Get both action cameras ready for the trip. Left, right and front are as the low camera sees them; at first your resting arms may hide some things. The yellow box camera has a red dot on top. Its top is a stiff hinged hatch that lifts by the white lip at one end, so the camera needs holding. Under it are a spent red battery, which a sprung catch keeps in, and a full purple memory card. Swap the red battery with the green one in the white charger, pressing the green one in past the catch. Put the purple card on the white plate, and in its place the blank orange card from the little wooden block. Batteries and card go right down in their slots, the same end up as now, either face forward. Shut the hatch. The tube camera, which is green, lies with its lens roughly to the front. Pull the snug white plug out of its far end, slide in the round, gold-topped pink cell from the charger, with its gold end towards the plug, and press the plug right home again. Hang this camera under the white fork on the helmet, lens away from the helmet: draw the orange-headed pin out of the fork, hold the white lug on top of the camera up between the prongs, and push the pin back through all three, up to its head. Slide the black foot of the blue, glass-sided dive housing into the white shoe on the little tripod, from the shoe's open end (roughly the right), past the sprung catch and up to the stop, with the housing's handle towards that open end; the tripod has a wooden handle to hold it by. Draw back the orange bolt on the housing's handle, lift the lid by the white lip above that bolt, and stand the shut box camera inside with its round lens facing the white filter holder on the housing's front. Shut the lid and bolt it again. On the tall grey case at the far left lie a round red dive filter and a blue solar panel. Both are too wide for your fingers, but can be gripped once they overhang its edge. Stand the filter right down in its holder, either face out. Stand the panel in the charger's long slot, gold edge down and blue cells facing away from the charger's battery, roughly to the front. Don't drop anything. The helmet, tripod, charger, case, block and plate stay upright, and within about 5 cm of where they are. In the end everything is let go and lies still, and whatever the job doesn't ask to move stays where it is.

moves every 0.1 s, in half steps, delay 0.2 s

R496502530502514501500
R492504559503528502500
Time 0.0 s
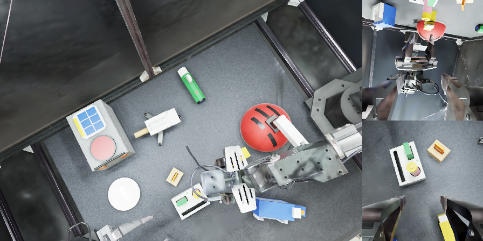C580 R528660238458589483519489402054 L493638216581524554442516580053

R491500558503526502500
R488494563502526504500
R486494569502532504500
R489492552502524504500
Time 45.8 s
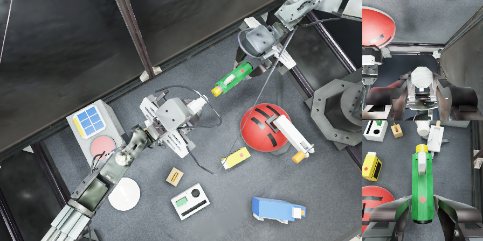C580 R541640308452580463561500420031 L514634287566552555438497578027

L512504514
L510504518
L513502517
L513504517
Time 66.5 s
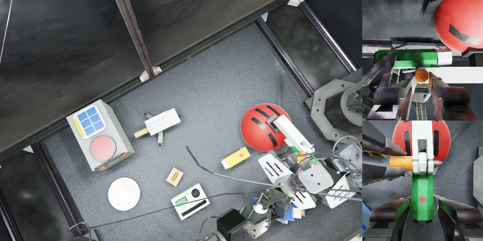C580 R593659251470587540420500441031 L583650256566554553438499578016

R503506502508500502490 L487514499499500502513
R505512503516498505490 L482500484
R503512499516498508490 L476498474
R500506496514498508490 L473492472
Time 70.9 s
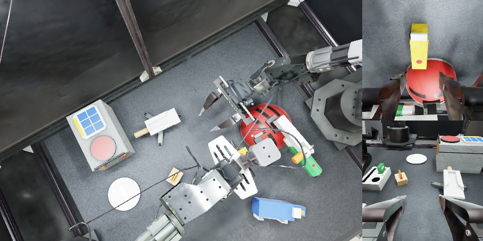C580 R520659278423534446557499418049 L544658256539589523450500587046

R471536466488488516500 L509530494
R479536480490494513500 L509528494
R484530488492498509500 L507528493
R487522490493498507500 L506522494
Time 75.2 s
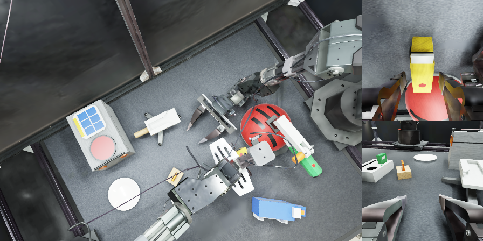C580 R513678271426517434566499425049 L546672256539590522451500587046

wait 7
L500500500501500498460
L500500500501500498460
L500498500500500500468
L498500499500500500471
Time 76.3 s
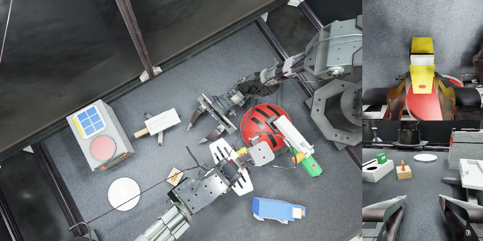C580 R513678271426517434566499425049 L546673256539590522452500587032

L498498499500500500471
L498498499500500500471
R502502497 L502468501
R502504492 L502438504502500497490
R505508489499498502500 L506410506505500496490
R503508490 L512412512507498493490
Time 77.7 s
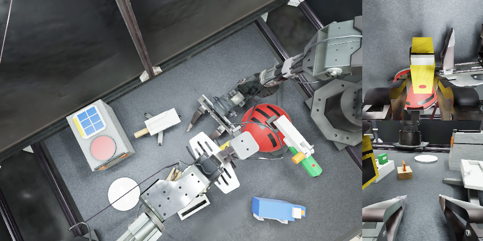C580 R513678270426516434567500425049 L531659260536590524445500583029

L422480532505486496490
L419488533504484498490
L421494534502484497490
L435498530502488497490
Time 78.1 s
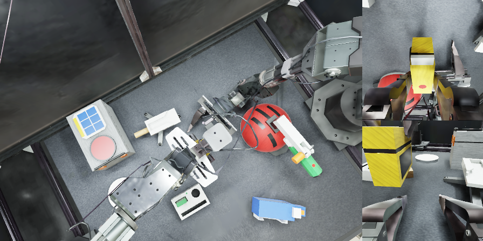C580 R513679269427516434567499426049 L518657264535590528438500579029

L466520526501492498490
L493540519
L506552513
L505538508
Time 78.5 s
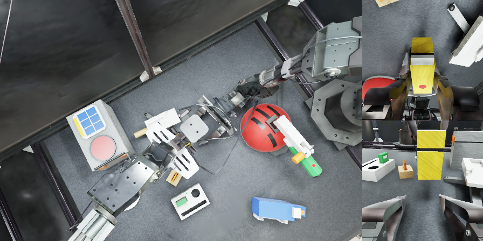C580 R513679269427516434567499426049 L508659268533589530433500575029

L507532507
L510530503
L512532503
L512530500499502502490
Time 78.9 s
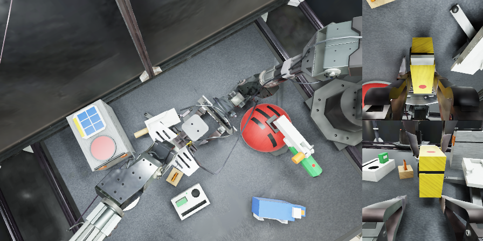C580 R513679269427516434567499426049 L509665269533589530433500574029

L509526501
R500500504 L506522501
R499500506 L506520501
R498500508500502500500 L503520502
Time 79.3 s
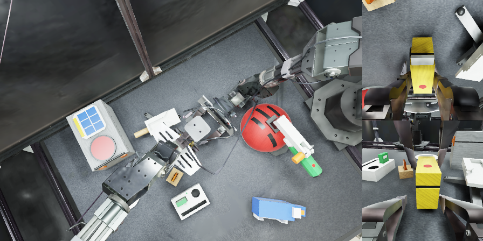C580 R513679269427516434567499426049 L510669269533590530434500575029

R497500510 L503520502
R497498510 L503514502
R497498510 L502510501
R497498510 L502508501
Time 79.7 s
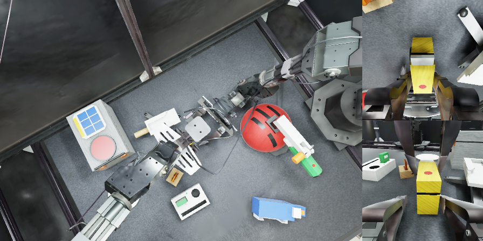C580 R513679269427516434567499426049 L510672269533589530434499575029

R497500510 L502504501
R497498510 L502504501
R498500508 L502504501
R497498505
hold
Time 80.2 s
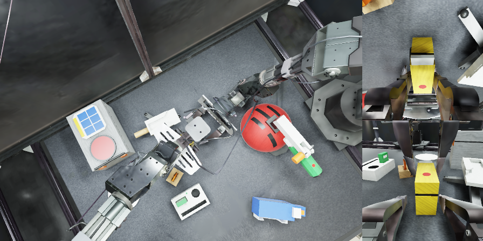C580 R513679270427516434567499426049 L510672269533590530434500575029

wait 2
L505496503501500498514
L507492507501500498514
L490468501504498498511
L472444492508496495500
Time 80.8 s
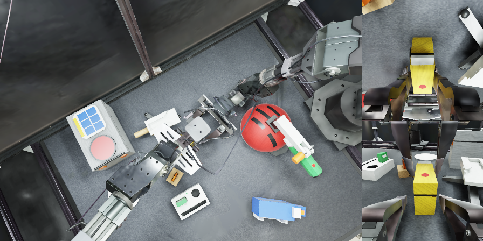C580 R513679270426516434567500425049 L511673269533589530434500575035

L466450479519494488500
L469472470528492482500
L471494471532490478500
L472498469535490477500
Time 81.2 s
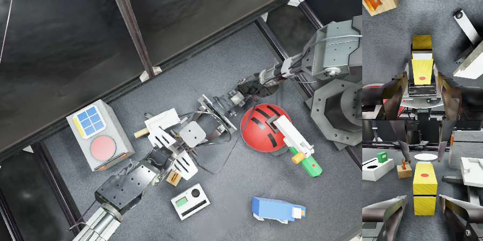C580 R513679270426516434566499425049 L507667267536586536433497574041

L469502470536490475460
L469504470535490477460
L475514475528492482473
L481522481517494487493
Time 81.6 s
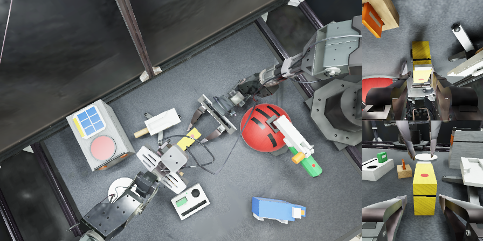C580 R513679270426516434566499425049 L503667262544570555428492569017

L483530485510496492500
L487530487
L493526493
L496526495
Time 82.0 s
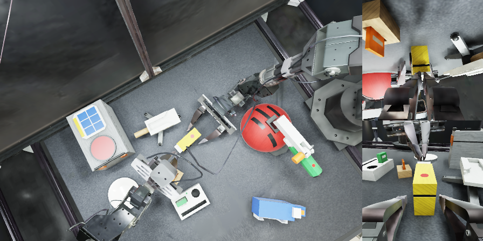C580 R513679270426516434566499425049 L500669259548559565425490565000

L497528498
L497528498
L497526501
L497520501
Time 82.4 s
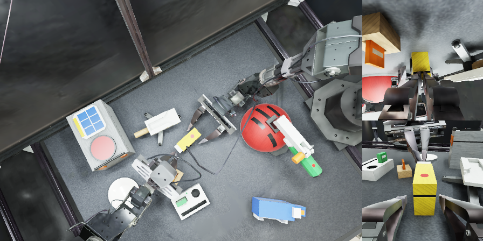C580 R513679270426516434566499425049 L500673259548559565425490565000

L497514501
L497508501
L496506502
L496506502
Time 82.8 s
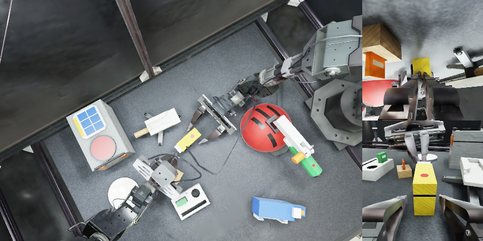C580 R513679270426516434566499425049 L500675259548559565425490565000

L497504501
hold
hold
hold
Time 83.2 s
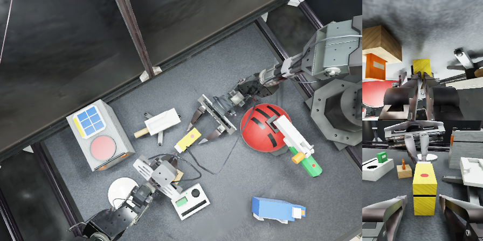C580 R513679270426516434566499425049 L500676259548560564425490565000

L501500505
L506500509
L511500513
L512500514
L511498513
L506498509
L504498505
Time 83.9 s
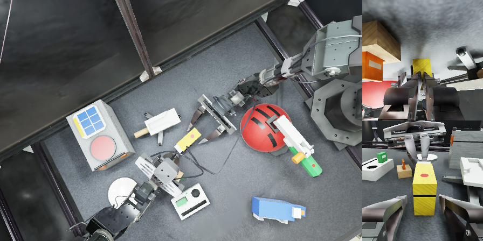C580 R513679270426516434566499425049 L502676261548560564425490565000

L502496504
hold
hold
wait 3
R499500502500502500460
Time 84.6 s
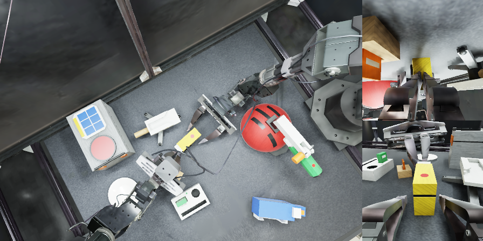C580 R513679270426516434566499425049 L502676262548560564425490565000

R500500500500500500460
R501500498500500500464 L500472507497498501500
R501500498500500500471 L498446515493498503500
R501500498500500500471 L503430518490500501500
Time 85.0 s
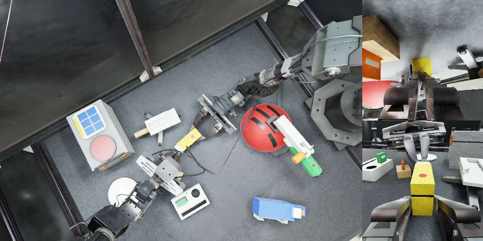C580 R513679271426516435566499425029 L502676262548561564425490565000

R501500498500500500471 L507432519489500503500
L515438521487502506500
L521442522483502508500
L527450526478504513500
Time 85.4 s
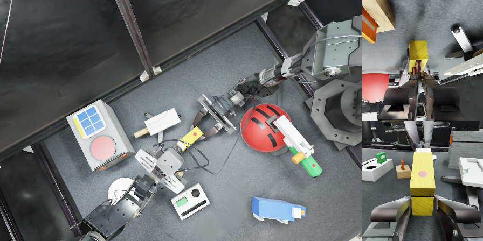C580 R513679271426516435566499425030 L503667264546566559426492566000

L528460527475506518500
L532466531474506519500
L533474534474506519500
L535476535477506519500
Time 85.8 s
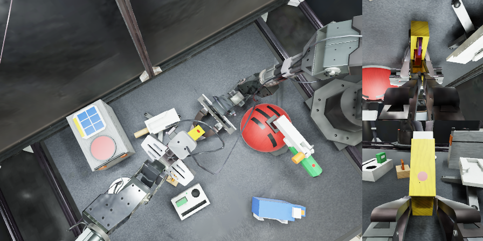C580 R513679271426516435566499425030 L507660268542576550427495569000

L531482530481504516500
L525486525484504514500
L522490521488504512500
L519494514490504508500
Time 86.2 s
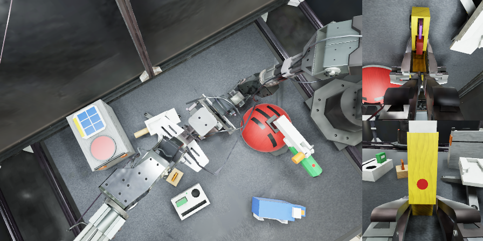C580 R513679271426516435566499425030 L514657274533588535431498572000

L518496509491502506500
L518496509494502506500
L517498506494502506500
L517496506493504507500
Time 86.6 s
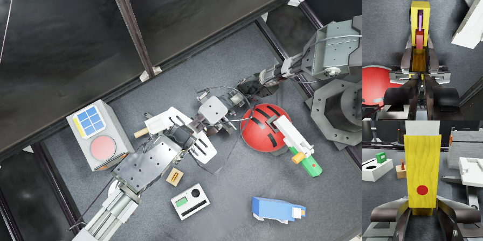C580 R513679271426516435566499425030 L517656276529591528432499573000

L517496506494502506500
L513496501
L510498499
L509496496
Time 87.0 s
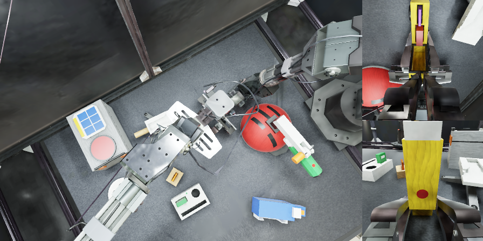C580 R513679271426516435566499425030 L518656278526593524433500574000

L508498495
L508498495
L508498495
L508498495
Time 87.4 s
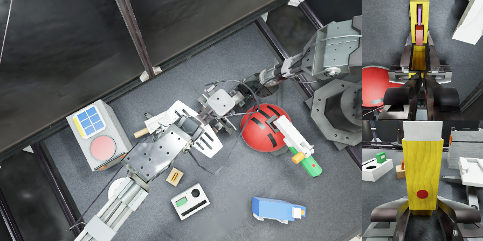C580 R513679271426516435566499425029 L518656278526594524433499574000

L507496497
L503498499
hold
L503496499
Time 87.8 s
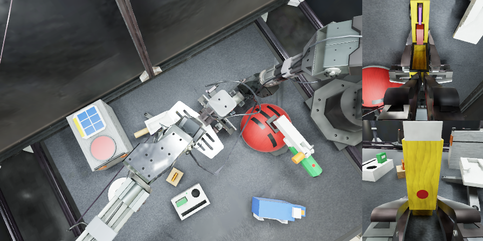C580 R513679270426516435566499425029 L519656278526594524433499574000

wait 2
L484498488
L467498477
L456500468499502502500
L454500467
L465526481499500502524
L476548493499498502524
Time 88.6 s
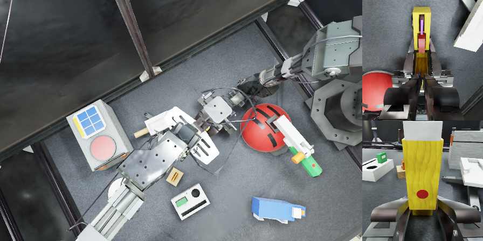C580 R513679270426516435566499425029 L517657274526594523434499575000

L483558501498498503516
L485554502
R501502503 L485552502
L485546502
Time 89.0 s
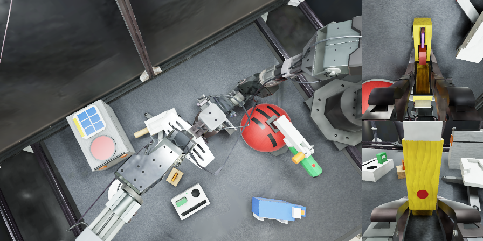C580 R513679270426516435566499425029 L514661272526594524434499575023

L485542502
L486536501
L487530499
L488526500
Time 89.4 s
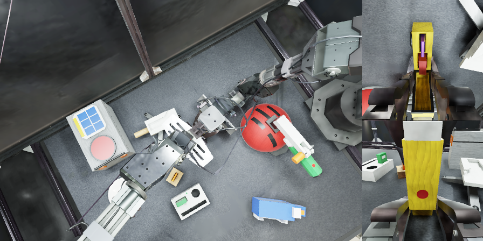C580 R513679270426516435566499425029 L515668272525594523434499575023

L491524499499500502500
L493524500
L494526499499502502500
L492522498
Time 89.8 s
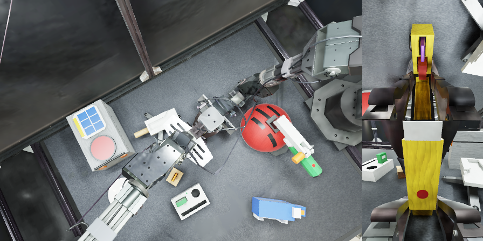C580 R513679270426516435566499425029 L515671272525594524434499575023

L491514495
L489512495
L489510495
L489510495
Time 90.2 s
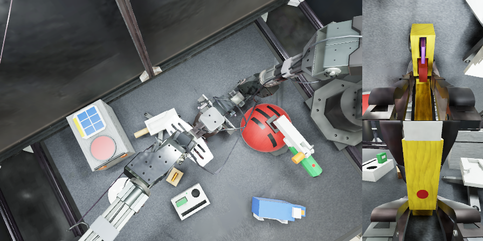C580 R513679270426516435566499425029 L515673273526594524434499575023

L488512497
L491508499
L491506499
L495504501
hold
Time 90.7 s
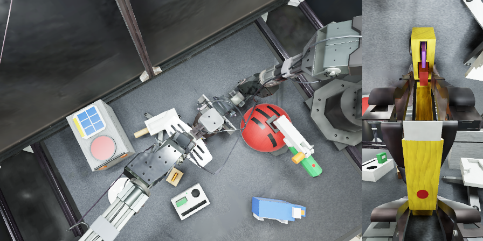C580 R513679270426516435566499425029 L515674272525594523435499576023

hold
hold
hold
hold
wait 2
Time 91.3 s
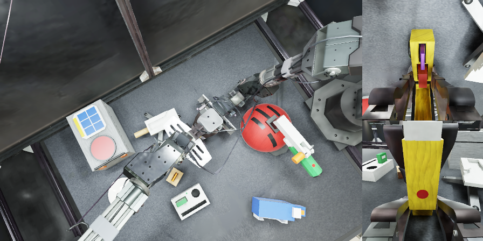C580 R513679270426516435566499425030 L514674272525594523435499576023

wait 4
L496498502501498498477
L491498506501498498477
L494468510501498498489
L497434512505498496490
L504406509507500497490
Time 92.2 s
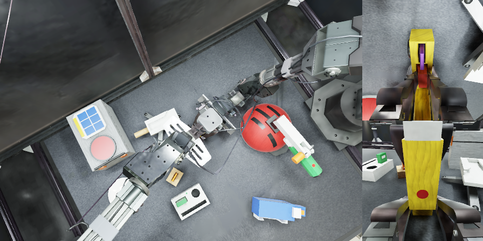C580 R513679270426516435566499425030 L514674272525594523434499575011

R502504501 L507386507508500495490
R502504501 L493404481505500496490
R502504501 L479430454
L475456449501500498490
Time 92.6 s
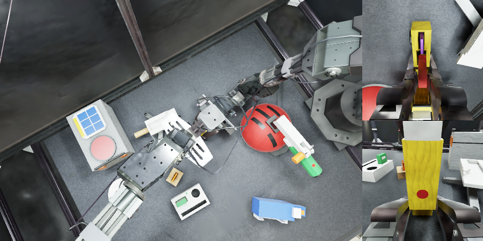C580 R513678270426516435566500425029 L514663272525594523435499576011

L472480438
L471498428
L468504422
L480498448
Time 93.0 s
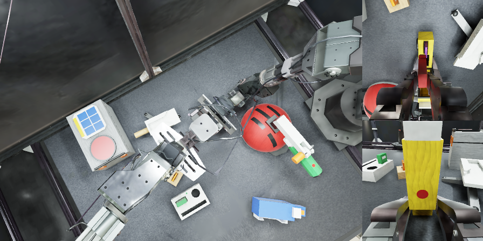C580 R513679270426516435566500425029 L508658264526594523434500575011

L477502449
L472506438
L468510426
L481506446
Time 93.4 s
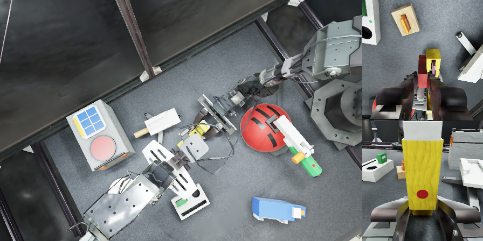C580 R513679270426516435566500425029 L504658255526594523434500575011

L478508447
L470512437500502500490
L465514427
L477510449
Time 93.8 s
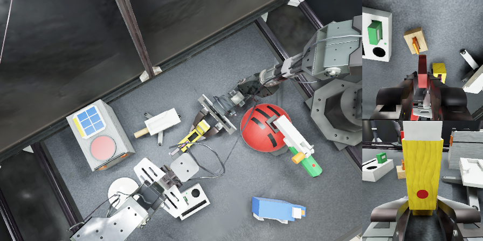C580 R513679270426516435566499425029 L498660244526594524434500575011

L476514448
L470518437
L465518427
L467526431
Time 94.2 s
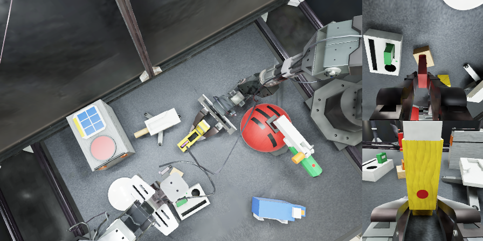C580 R513679270426516435566499425029 L494661235527593524434500576011

L472532443
L477534453499504502490
L483528466
L489530479
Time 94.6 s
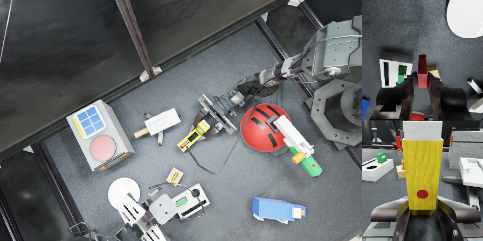C580 R513679270426516435566499425029 L488665223528593524435500576011

L495532490
L497532493
L498532492
L496530491
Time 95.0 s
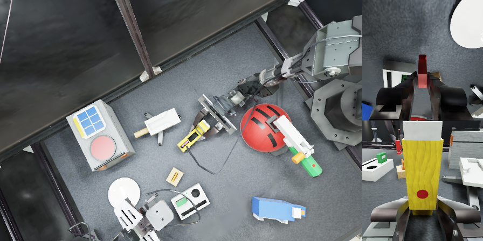C580 R513679270426516435566499425029 L487668220529593524435500576011

L495530492
L495530492497500505490
L497526493497500505490
L497520493
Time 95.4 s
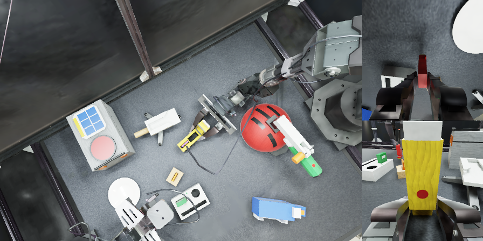C580 R513679270426516435566499425029 L487671220528593524435500576011

L497516493
L497514493
L495512492
L495512492
